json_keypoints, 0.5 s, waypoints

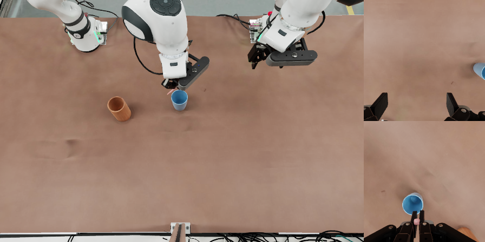R 468 8 321, 3 7 -100, 74 -67 -3, 8. L 442 308 397, 0 0 -100, 2 -100 0, 89. Camera 872 27 1026, -35 -1 -94, 0 100 -1
{"right": {"points": [464.5, 0.0, 440.7, 457.4, 17.7, 321.4, 477.9, -0.8, 320.7]}, "left": {"points": [442.3, 307.9, 517.2, 443.2, 253.0, 397.4, 440.7, 362.1, 397.1]}}

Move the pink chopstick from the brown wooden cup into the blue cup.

{"right": {"points": [459.6, 45.0, 430.8, 458.4, 57.3, 311.0, 473.1, 43.6, 311.1]}, "left": {"points": [442.6, 307.2, 516.7, 443.2, 252.7, 396.6, 441.1, 362.1, 396.8]}}
